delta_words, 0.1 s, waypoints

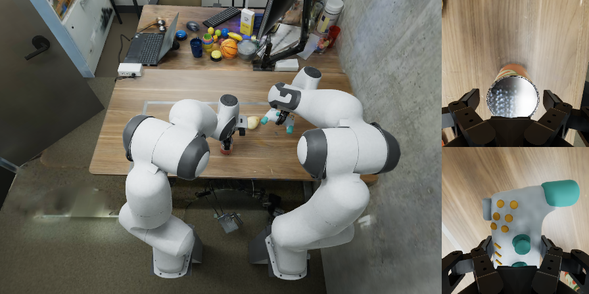R 297 978 672, -14 99 6, -39 0 -92, 59. L 36 1060 585, 0 100 1, -2 1 -100, 85. Camera 1156, 0 89 46, 100 -1 0

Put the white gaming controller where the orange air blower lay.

R right 0 tipaway 0 close 40 L left 11 up 57 away 9 tipnear 1 cw 1 close 1
